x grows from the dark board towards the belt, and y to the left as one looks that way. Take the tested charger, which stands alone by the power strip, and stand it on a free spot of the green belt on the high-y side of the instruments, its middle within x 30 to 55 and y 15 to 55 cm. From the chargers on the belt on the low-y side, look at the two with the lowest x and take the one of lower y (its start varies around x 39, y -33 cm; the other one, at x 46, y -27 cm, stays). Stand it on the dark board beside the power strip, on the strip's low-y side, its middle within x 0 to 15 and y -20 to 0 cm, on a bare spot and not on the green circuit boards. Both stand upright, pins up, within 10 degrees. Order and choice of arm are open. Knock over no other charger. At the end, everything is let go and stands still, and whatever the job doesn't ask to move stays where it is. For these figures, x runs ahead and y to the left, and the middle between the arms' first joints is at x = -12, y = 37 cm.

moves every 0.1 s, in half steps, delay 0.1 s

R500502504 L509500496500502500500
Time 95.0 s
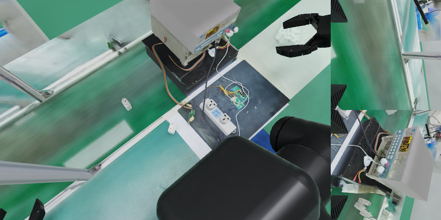C570 R598627365427559535541496591108e641620263 L384664233480558579597499525108e471648150

R499504509 L520500491500506500500
R496510519500502500500 L544500482500512500489
R492516528500504500500 L563500473500516500489
R489522538500506500494 L587502464497522501477
R488528547500508500494 L602502459497528501482
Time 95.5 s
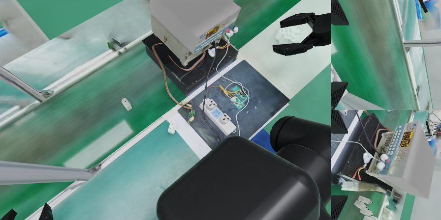C570 R597629369428559536543496590107e640620265 L395664229488557581599499514098e477646146

R485534556497508501491 L612502465497530501474
R482538564497508501493 L616502474497532501482e560458450
R480540568498508499491 L621500493497534501481e549454450
R480542568498508499493 L622504503496534500489
R478540568499508502491 L623502525498534499494
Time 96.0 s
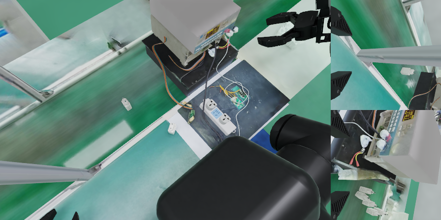C570 R593639385432560541550497586096e638621275 L425664224512559580599501485066e490638136

R479540569499510502493 L617502538497534501500
R479540569500510500491 L612500554497534501500e485468470
R479540569498508499493 L611500564498534499500e464472471
R479540569497508501491 L609502568498534499500
R478538571499508502494 L604500572500532500500
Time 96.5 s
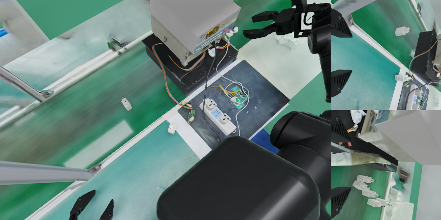C570 R589650403436561547558498582083e633622287 L453664236534561572590500457063e488633131

R478540571500508500491 L600498579500532500500
R478540571500510500493 L600498581500532500500
R478538568497510501491 L596496586500514500500
R479536567497508501494 L593496586501496498500
R482528561500508500493 L594494587504492498500
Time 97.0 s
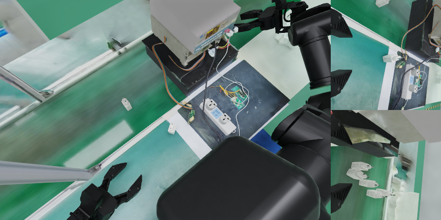C570 R584661421440561551565500576072e626622300 L477665257545562564581500442063e471639138

R484526553500508500495 L593496589503490499500
R486520543500504500494 L591496590501492498500
R490516536500504500500 L592492591502494497500
R494508525 L575494580503494499500
R495504516 L564496564503496499500
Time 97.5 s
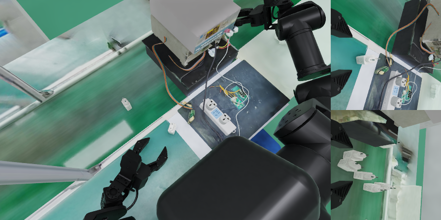C570 R581667432443562554569500573064e618620309 L497666280538562569588500452063e467652160

R499500509 L542498542
L527498525501498498500
L509500512
L505500503
hold
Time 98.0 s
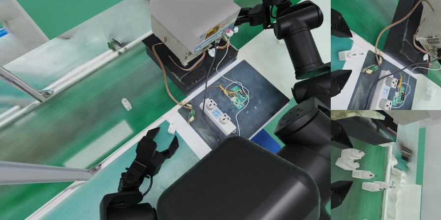C570 R581667433443561554569500572063e617620311 L504666288536561570589500454063e471657171

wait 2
R495506504500502500495 L503508507
R491512507500504500495 L507518511
R481526512500508500483 L517538522498496499488
R474536520499512502485 L525556529498494499488
R470538519499508502488 L528558531498498499489
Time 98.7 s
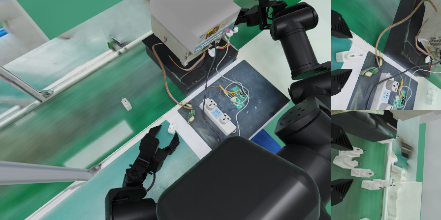C570 R579670436446561557572499569052e614621312 L506671292534561571590501456057e473657172

R473532521499504502495 L522556530498498499494
R479524520 L517542526
R481518516 L516534519
R487512511 L512520514
R491508507 L507512511
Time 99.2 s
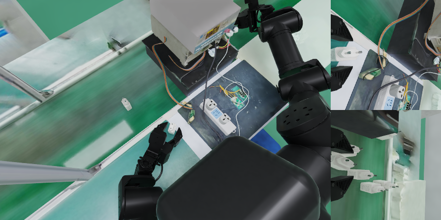C570 R573677440447561559574500567044e607623316 L511682298533561572591500458049e479658173

R496504502500500500460 L503504507500502500460e489500507
R496502500500500500460 L502500501500502500460e488500504
R497502498500500500467 L498500499499500502462
R499504497500500500486 L501500498500500500476
R499504497500500500488 L500500500500500500476
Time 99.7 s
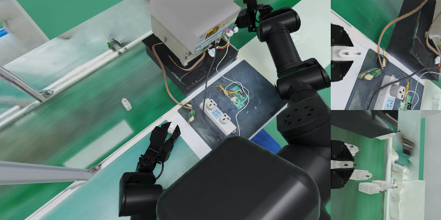C570 R573677441447561559574499567014e606622316 L511683299534562571590500457025e479659175

R499504497497500501488 L500500500500500500476
R499504497497500501488
hold
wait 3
R504492498 L498496499
R508482495 L497490501500498500490
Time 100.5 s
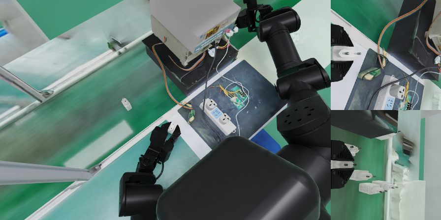C570 R572677441447561558574500567013e607622316 L511683299534562571590500457025e479659175

R521452492 L496474502500496500490
R529424487 L495460504499494502490
R550412467505496499490 L491446511499492502490
R564416445504492500490 L487438518499490502490
R580442422501490498490 L480446533499490502490
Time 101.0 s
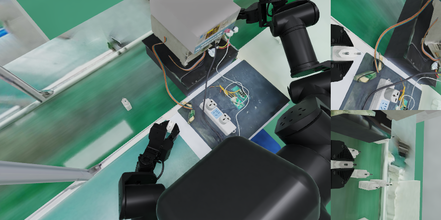C570 R579664434445561557572501569013e616621310 L509676300529564571593500463025e479659181

R582460410502486497490 L476458544499490502490
R582476402501486498490 L466480557497488501490
R583478401503486499490 L461494568497488501490
R575480396503486499490 L455508575496486502490
R566484390501486498490 L455512578496486502490
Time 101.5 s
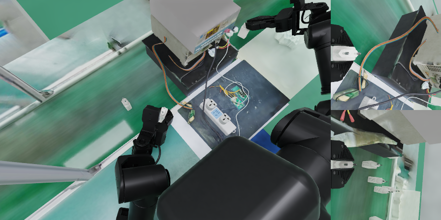C570 R598656409438561549562501578013e632621291 L501670313521566572596500473025e479659199

R552488387502486497490 L455514578495486501490
R544492384504486498490 L454514577495488501490
R529496378503484499490 L452518569498490503490
R522500378501486498490 L455524559499492502490
R513502377501486498490 L472530542
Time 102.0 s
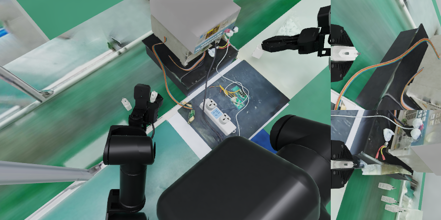C570 R608655378431561539550501587013e638623266 L491675332513569571598500482025e475655213

R510504375503486499490 L473526533
R509506377503486499490 L488518521
R509508380501486498490 L493512512e477494503
R513520405500490500490 L497504505e474494501
R517532426e493478438 L489500503
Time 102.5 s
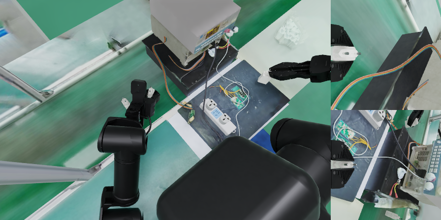C570 R610657347427561530538500592013e636623242 L487680337512570570599499483025e471653216

R513530454e502472457 L501496503
R513526471
R504510489 Le487496499
Le487496499
L495500501
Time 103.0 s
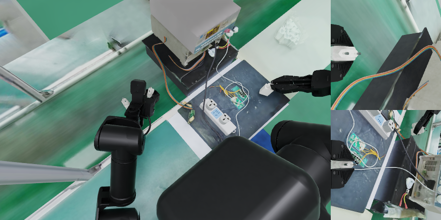C570 R613663337427561529538501593013e635620234 L487680338512570571599499484025e468653216

R501496503
R501496503
hold
hold
hold
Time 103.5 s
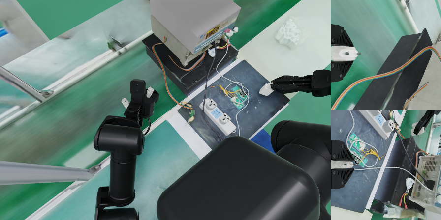C570 R613663337427561529537500593013e635620234 L487680338512570571599500484025e468653216

hold
hold
R499510502 L500510500
R499520502 L500520500
R497530501 L499532497
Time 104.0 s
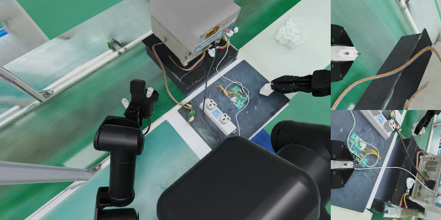C570 R613664338427561529537500593013e635620234 L487681338512569571599500483025e467653216

R497534501e508488502 L499536497
R497532501e512484503 L499534497e478498489
R501530494 L501528498e473496491
R499518497 L493516500
R500510500 L500508500
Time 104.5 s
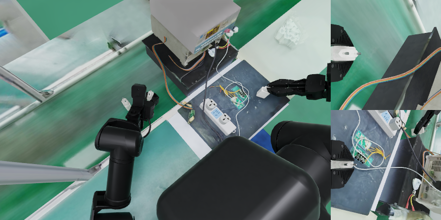C570 R613670337427561529537500593013e636619235 L486688338512570571599500484025e464653213

R499506502
R497504501e506490501
Re507490500
R499502497
hold
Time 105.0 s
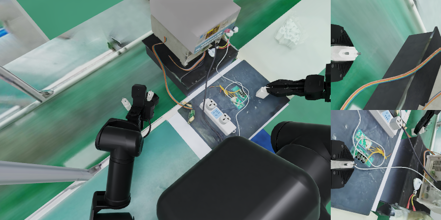C570 R613671338427561530537500593013e636618235 L486689338512570571599500484025e464653213

hold
R500502500500500500538 L500500500500500500526
R500502500500500500538 L500500500500500500526
R500500500500500500532 L500500500500500500522
R500498500500500500514 L500500500500500500509
R505492499e513478498 L500494496e478494498
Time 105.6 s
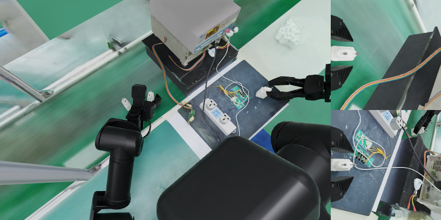C570 R613672338427561529537500593048e636618235 L486689338512570571599500484048e463653213

R509486496e515472498 L499486490e472492497
R521474489 L490468482
R529460487 L494456471
R543444484 L490442462
R552436480 L489434452
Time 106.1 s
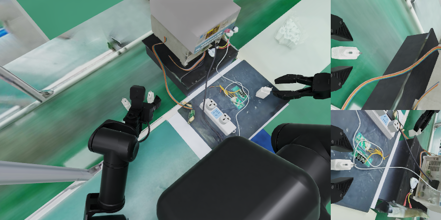C570 R617664336426561529537500593050e639612234 L486682332512570570599500483049e460652211

R550444483e517454491 L489438456e485498486
R544454485e516452493 L489448463e483496490
R531470488 L486466477
R520482491 L492476486
R508490495 L498490492
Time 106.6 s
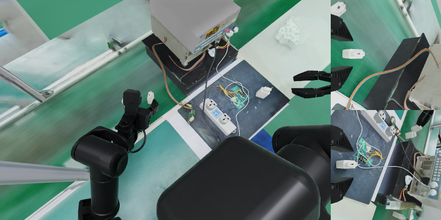C570 R626653332427561530538500593050e642604232 L484670323512570571599500483049e458652209

R504496498e504488500 L501496498e491498499
Re504490500 Le491496499
L495502501
hold
hold
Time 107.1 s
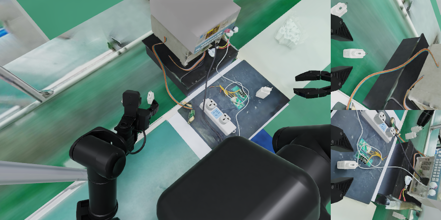C570 R627652332427561529537500593050e642602232 L484669322512570571599500484049e457652209

hold
hold
hold
hold
hold
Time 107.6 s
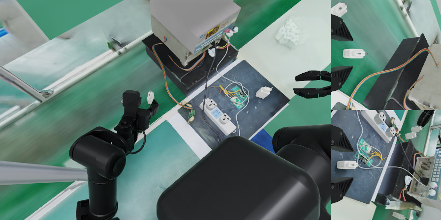C570 R627652332427561529537500593050e642602232 L484669322512570571599500484049e457652209

hold
hold
hold
hold
hold
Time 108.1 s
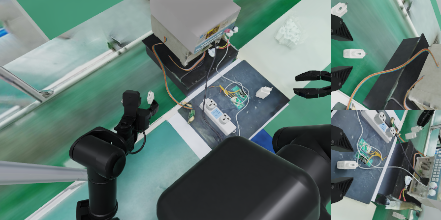C570 R627652332427561529537500593050e642602232 L484670322512570571599500484049e457652209

hold
hold
hold
hold
hold
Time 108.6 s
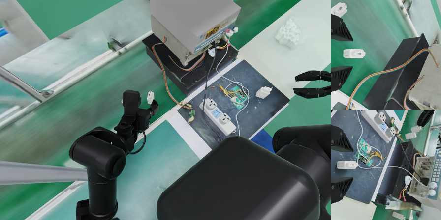C570 R627652332427561529537500593050e642602232 L484670322512570571599500484049e457652209

done
